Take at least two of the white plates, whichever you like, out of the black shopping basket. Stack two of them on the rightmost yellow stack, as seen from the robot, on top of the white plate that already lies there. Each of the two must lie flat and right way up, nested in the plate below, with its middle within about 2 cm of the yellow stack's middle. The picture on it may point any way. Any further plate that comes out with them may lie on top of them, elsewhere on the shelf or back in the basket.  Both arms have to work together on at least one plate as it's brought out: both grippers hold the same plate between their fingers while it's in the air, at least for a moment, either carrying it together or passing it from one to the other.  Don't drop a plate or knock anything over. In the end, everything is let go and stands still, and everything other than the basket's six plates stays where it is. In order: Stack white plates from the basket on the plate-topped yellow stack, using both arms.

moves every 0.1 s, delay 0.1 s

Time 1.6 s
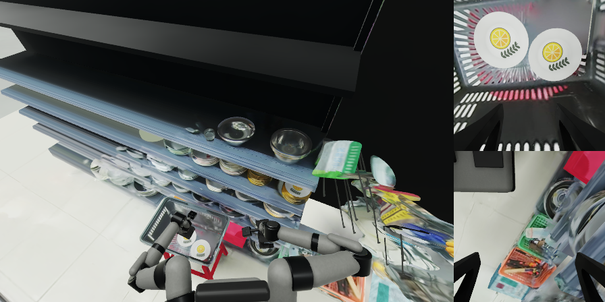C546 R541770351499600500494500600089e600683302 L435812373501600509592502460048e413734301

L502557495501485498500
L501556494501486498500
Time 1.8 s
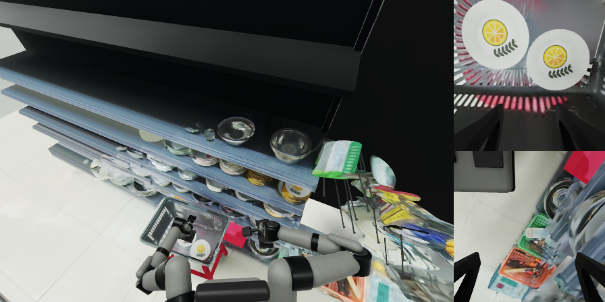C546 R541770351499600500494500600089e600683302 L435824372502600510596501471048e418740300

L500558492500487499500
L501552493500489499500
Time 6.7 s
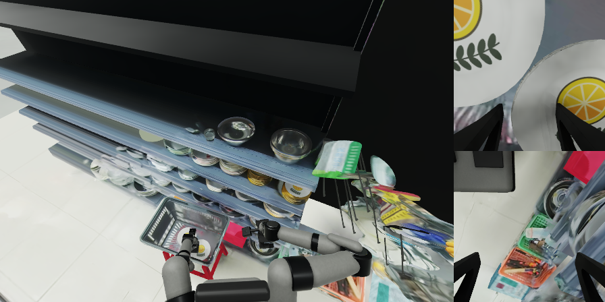C546 R541770351499600500494500600089e600683302 L435864370501599512600499496049e445747314

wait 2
L504501498500501496491
L509503497499501492491
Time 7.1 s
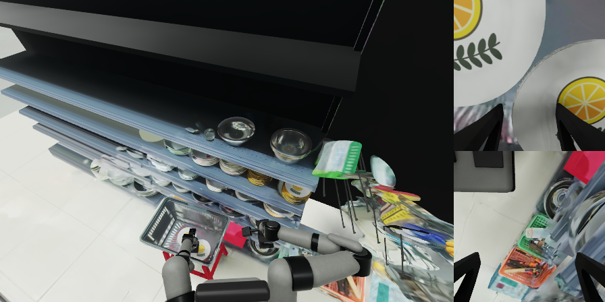C546 R541770351499600500494500600089e600683302 L436864369502599512600498496047e445747314

L510503497500500490491
L509503496500500490500
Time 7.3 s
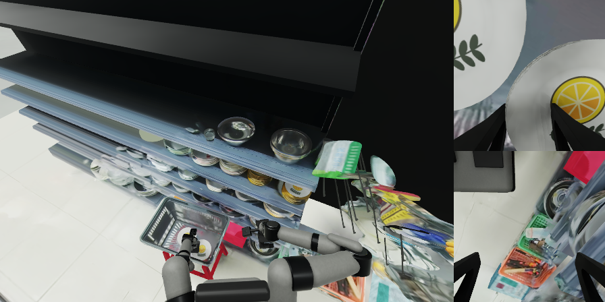C546 R541770351499600500494500600089e600683302 L439864369509599512600492495039e445747314

Re496490502 L509503496500500490495
Re495488503 L504503496500500493500
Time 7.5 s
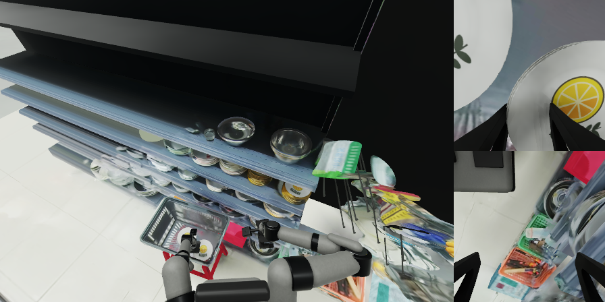C546 R541771350499600499494501600089e600683302 L441865369516598512599484495036e444747314

R500498504 L503502496500500496485
R499498505 L500502496500500498486
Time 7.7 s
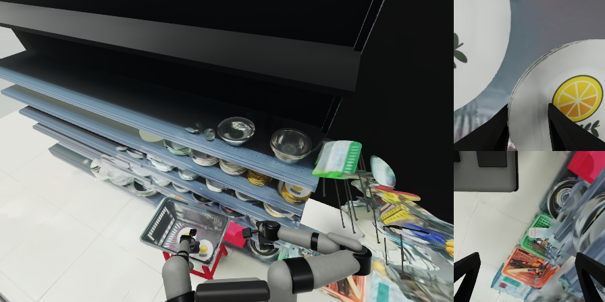C546 R541771350499600498495501600089e599681303 L441865369520597513598480495032e444747314

R499501498 L500502496500500500480
R500501498 L500502496500500500485
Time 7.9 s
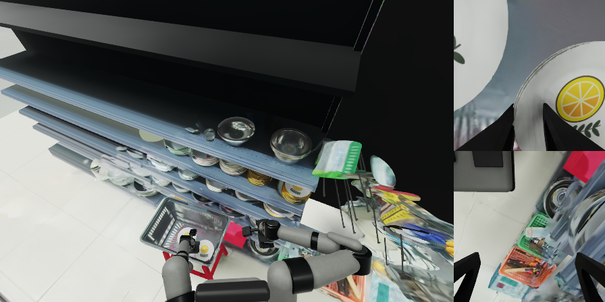C546 R541770351499600500494500600089e599681303 L442865369521597513598479495023e444747314

Re495489502 L501500495499500500479
Re495488502 L503497495499500500480
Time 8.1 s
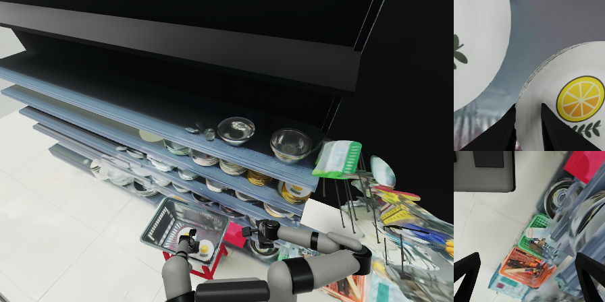C546 R541770350498600499494501600089e599680303 L441864369522597514598479495021e442747313

R501498502 L505494495499500499480e485507483
R499498502 L506492493498500498481e485509480
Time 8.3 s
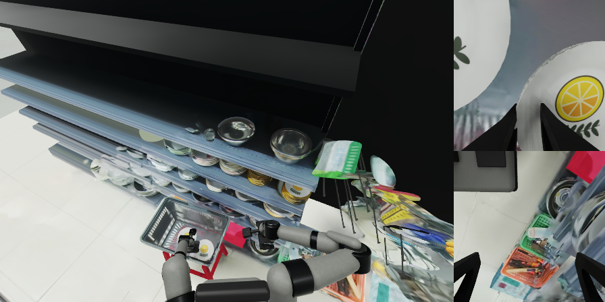C546 R541771350499600499495501600089e598679303 L442863370522596514598479495019e440747312

R500501498 L506488490498500497483
R501501499 L506483489497500497484
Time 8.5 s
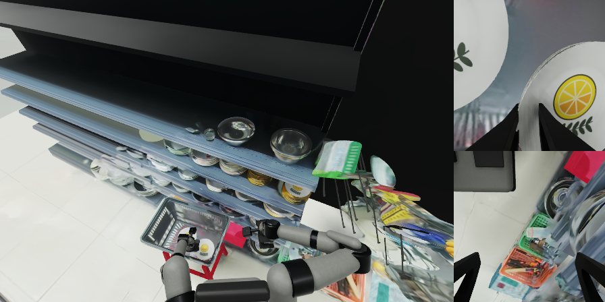C546 R541770351499600499494501600089e598678303 L443860371523596515597477495016e437749308

R497499499503498501472 L503475488497500498486
R494498499506497503472e498489495 L501469488497500500488
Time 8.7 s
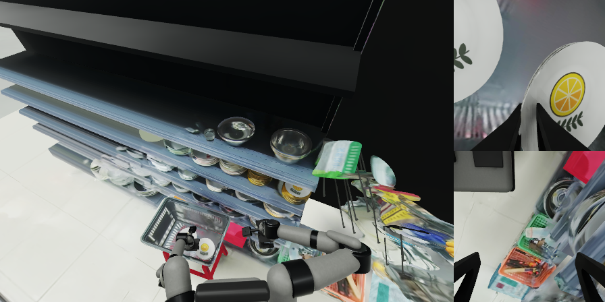C546 R540770351498600500494499600083e598678303 L444854371526595515597475495011e433750304

R490496498510494504485e499486490 L500461493498502501491
R489493500513493505500 L495455499498504502493
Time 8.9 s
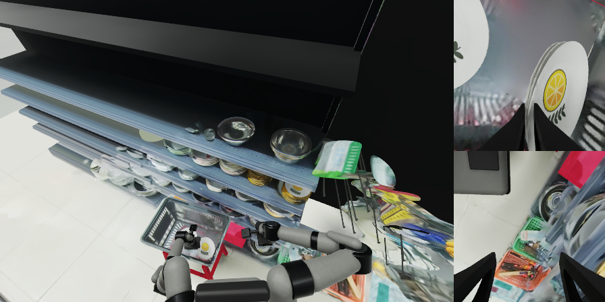C546 R539770350496600505491495599059e598676302 L447847370527595514596473495007e429750299

R487490502517491506500 L497446504499508500494
R483491498518490507500 L497439507500511500494
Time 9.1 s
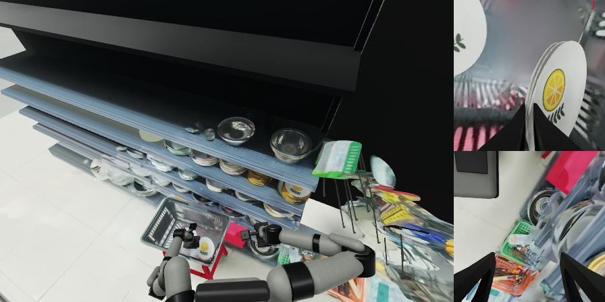C546 R536769351491598516486483598060e598674299 L447838369528595511596473492007e425749297

R483492496518490507500 L495438506500513500494
R483491497518490507500e498489486 L495439506500513500494
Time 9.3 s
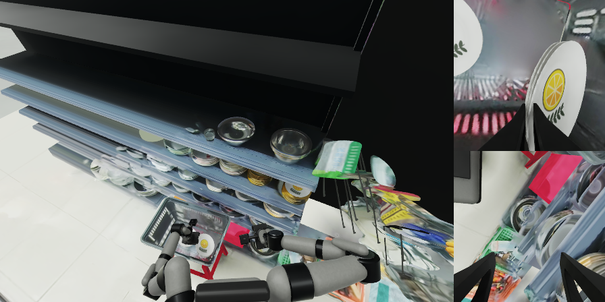C546 R533767351484595528479469593060e599673295 L447826370530595509595472484006e421745297

R483492497517490507500e497489489 L497438505500514500494
R484489502519489507500 L500438504500514499494e474456515
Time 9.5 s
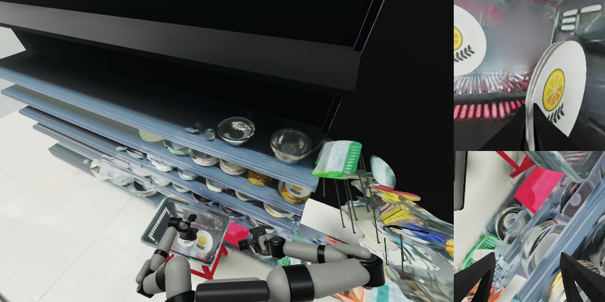C546 R528766349475590536475458587060e599672293 L446814371530595506593472475006e416740298

R486488506520489507500 L500438504500514499494e475448517
R487493498518490507500 L496436506500513500494
